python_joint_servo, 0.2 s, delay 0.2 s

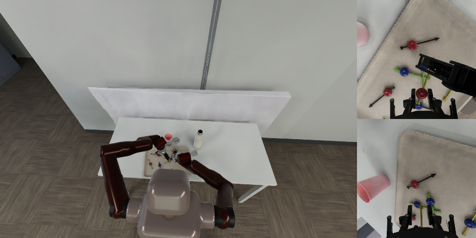R joints 44 19 -60 -101 132 -42 -71, 446 24 74, 46 28 -85, -81 -26 -52, 29. L joints -99 31 115 -93 -119 58 22, 425 88 73, 8 -12 -99, -75 -66 2, 24. Camera -118 -35 1232, 63 4 -77, 7 -100 1
right.servo_j([0.764, 0.333, -1.046, -1.763, 2.300, -0.735, -1.242])
right.gripper.move(0.029)
left.servo_j([-1.734, 0.547, 2.000, -1.626, -2.079, 1.015, 0.388])
left.gripper.move(0.024)

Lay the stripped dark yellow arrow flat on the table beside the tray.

right.servo_j([0.765, 0.337, -1.050, -1.755, 2.295, -0.738, -1.237])
right.gripper.move(0.028)
left.servo_j([-1.754, 0.541, 2.022, -1.629, -2.081, 1.009, 0.387])
left.gripper.move(0.009)
